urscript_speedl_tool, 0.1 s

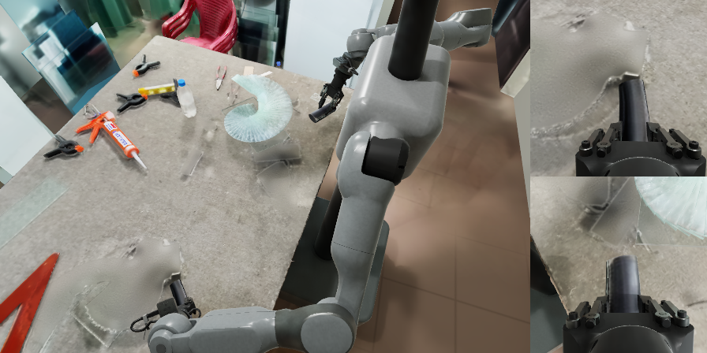R 247 984 967, -33 91 -26, -60 1 80, 39. L -260 1043 211, -21 86 47, 92 0 40, 34. Camera 1097, 0 84 54, 100 0 0

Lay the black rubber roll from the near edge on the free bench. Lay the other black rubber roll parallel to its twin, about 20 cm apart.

speedl(in_tool([0.056, -0.011, -0.006, 0.05, 0.07, 0.07]), a=5) # right
rq_move(255) # right
speedl(in_tool([0.026, 0.022, 0.003, -0.05, 0.00, 0.09]), a=5) # left
rq_move(255) # left
